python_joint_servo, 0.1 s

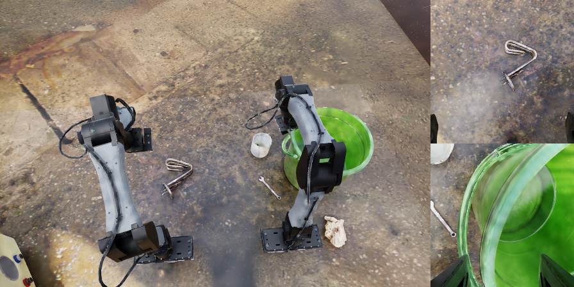R joints 1 104 95 -74 20 -10, 362 -285 353, 12 -35 -93, 13 -92 36, 53. L joints 13 77 97 -85 5 10, 270 277 483, 44 1 -90, 2 -100 0, 98. Camera -161 39 1161, 51 -2 -86, -8 -100 -2
right.servo_j([0.012, 1.810, 1.659, -1.298, 0.356, -0.169])
right.gripper.move(0.053)
left.servo_j([0.226, 1.338, 1.693, -1.478, 0.090, 0.183])
left.gripper.move(0.098)

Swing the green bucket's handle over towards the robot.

right.servo_j([0.162, 1.962, 1.709, -1.374, 0.611, 0.051])
right.gripper.move(0.044)
